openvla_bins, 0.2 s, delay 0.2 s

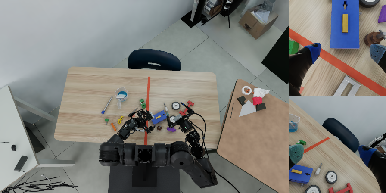R 176 73 1079, -45 -77 45, 78 -59 -23, 92. L 44 165 1282, 63 -6 77, 46 83 -31, 83. Camera 1324, -1 -35 -94

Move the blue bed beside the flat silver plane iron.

128 128 128 128 128 128 255 131 128 131 128 128 128 227
